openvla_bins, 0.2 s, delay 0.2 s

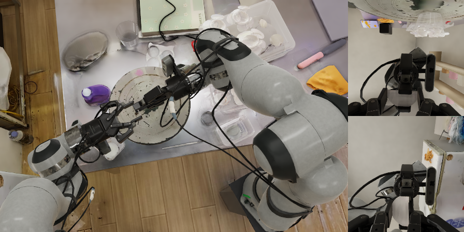R -115 -27 1049, -88 46 -10, 1 23 97, 28. L -122 -17 1056, 88 -47 10, -48 -85 23, 53. Camera 1302, 0 -23 -97

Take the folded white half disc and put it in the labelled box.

128 126 129 127 129 129 73 129 128 128 128 128 128 135
